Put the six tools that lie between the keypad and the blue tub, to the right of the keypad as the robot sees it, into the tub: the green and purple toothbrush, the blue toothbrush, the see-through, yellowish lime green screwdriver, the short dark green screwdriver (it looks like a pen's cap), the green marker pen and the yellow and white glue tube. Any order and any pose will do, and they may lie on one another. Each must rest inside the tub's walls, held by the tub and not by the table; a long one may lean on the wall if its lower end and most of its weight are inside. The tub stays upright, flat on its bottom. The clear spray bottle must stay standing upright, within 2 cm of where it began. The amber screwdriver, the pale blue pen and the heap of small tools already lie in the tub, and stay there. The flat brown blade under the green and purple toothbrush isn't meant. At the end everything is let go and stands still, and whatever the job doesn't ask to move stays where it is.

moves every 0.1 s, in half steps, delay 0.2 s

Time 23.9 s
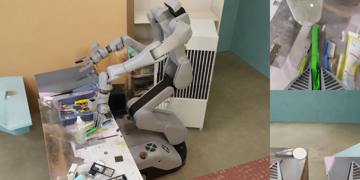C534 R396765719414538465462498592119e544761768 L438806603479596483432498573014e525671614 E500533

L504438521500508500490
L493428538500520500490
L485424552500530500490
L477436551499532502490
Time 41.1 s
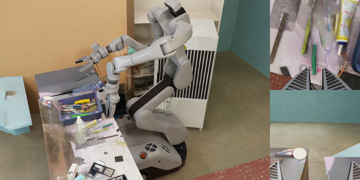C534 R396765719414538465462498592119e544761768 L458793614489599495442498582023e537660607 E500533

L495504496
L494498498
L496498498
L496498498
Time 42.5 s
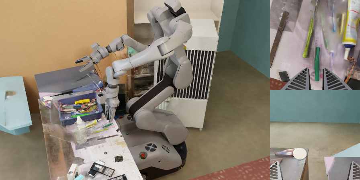C534 R396765719414538465462498592119e544761768 L457799612490599495442499581024e534662609 E500533

L501514503505500493500
L500514504505500493500
L500512504504500495500
L500512504504500495500
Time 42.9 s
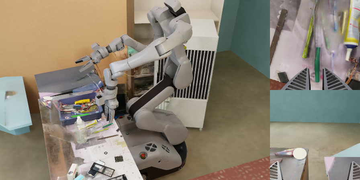C534 R396765719414538465462498592119e544761768 L457801611493600497442499581024e530664611 E500533

L500512504504500495500
L500512504504500495500
L502510505504500495500
L502512505504500495500
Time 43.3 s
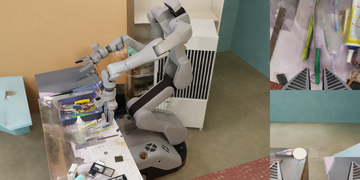C534 R396765719414538465462498592119e544761768 L457803611496600499442499581024e527667613 E500533

L500514506504500495500
L500514506
L502510505503500497500e496518500
L502508505e499518497
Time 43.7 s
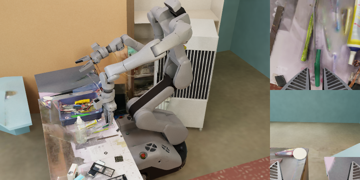C534 R396765719414538465462498592119e544761768 L456805611499600500442499581024e524669615 E500533

L510514497
L508514497
L505510498
L504506502
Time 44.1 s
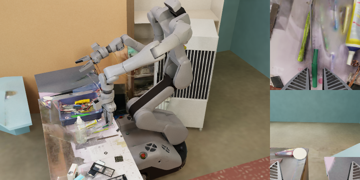C534 R396765719414538465462498592119e544761768 L456806612499600502442498581024e523672615 E500533

L501506503
L501506503
L502504501
L500504500
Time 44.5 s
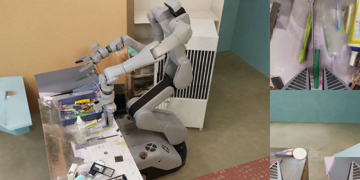C534 R396765719414538465462498592119e544761768 L456807612500600502442498581024e523672615 E500533

L500504500
L502506501
L502504501e505510493
L502504501e505510493
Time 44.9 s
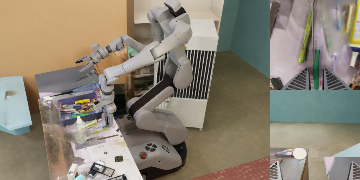C534 R396765719414538465462498592119e544761768 L456808612500600502442498581024e523673616 E500533

L510510497
L508508497
L500500500
hold
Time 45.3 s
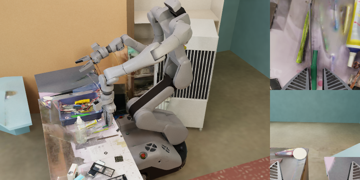C534 R396765719414538465462498592119e544761768 L455808612499600502442498581024e523674615 E500533

hold
hold
hold
hold
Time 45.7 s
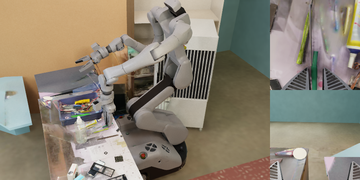C534 R396765719414538465462498592119e544761768 L455808612499600502442498581024e523674615 E500533

hold
L504502500
L507502499
L507502499
L505500498
L503500497499500502476
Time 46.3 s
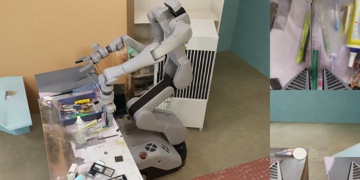C534 R396765719414538465462498592119e544761768 L456808612500600502442498581024e523674615 E500533

L503498497499500502476
L500498494500500500490
L499498493500500500491
L500500496500500500491
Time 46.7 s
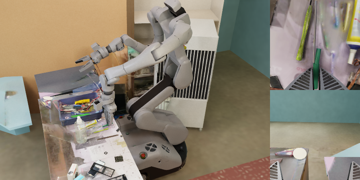C534 R396765719414538465462498592119e544761768 L457808613499600502442498581010e524673614 E500533

hold
L501504498
L501508498
L501510498
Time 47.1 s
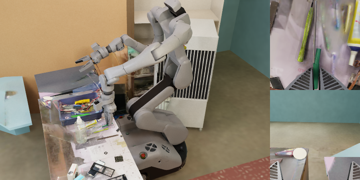C534 R396765719414538465462498592119e544761768 L456808612499600503442497581010e524673614 E500533

L500500500
hold
hold
hold
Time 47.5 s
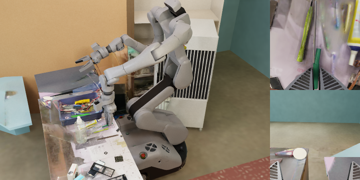C534 R396765719414538465462498592119e544761768 L456808612499600503442498581010e524674615 E500533

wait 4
L500484500
L500466500
L494434504497502501491
L489412511
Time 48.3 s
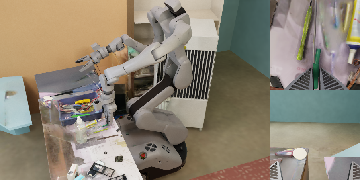C534 R396765719414538465462498592119e544761768 L456806613499600503442498581010e524672614 E500533

L479410515495506502491
L474418515493508501491
L481452514497506501491
L489480506
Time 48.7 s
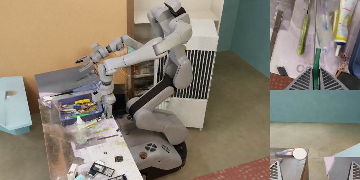C534 R396765719414538465462498592119e544761768 L455792615500600500444500583010e527664614 E500533

L497496501
L496496500
L496496500
L496496500
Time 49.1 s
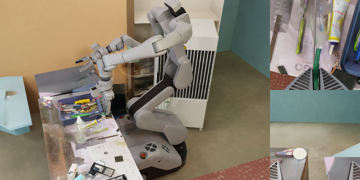C534 R396765719414538465462498592119e544761768 L454788616499600499446501584010e527662615 E500533

L496496500
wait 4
L491482511497504501491
L481462520496508500491
L460442546493516501491
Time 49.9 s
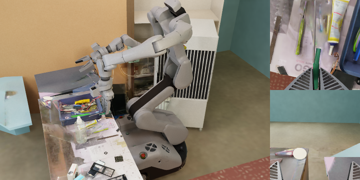C534 R396765719414538465462498592119e544761768 L453787617499600499446501584010e526661616 E500533

L445432562488522502491e459452563
L429454579488524504491e444464585
L417474587487524505491
L434536577488522504491
